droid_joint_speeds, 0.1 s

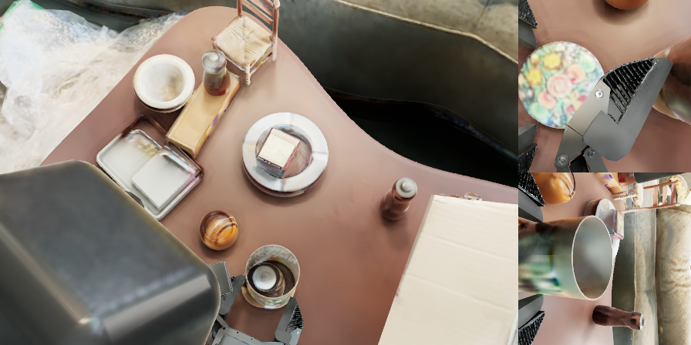R joints 10 -17 64 -67 -13 -35 -52, 259 -45 54, 94 8 -33, 9 -100 0, 81. L joints -25 37 -80 -106 76 56 47, 150 79 -1, 8 -9 -99, -75 -67 0, 82. Camera 86 -119 1135, 30 16 -94, 48 -88 0

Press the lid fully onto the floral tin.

[0.00, 0.00, 0.00, 0.00, 0.00, 0.00, 0.00, 0.21, -0.01, -0.03, 0.00, 0.03, 0.01, 0.01, 0.00, 0.00]
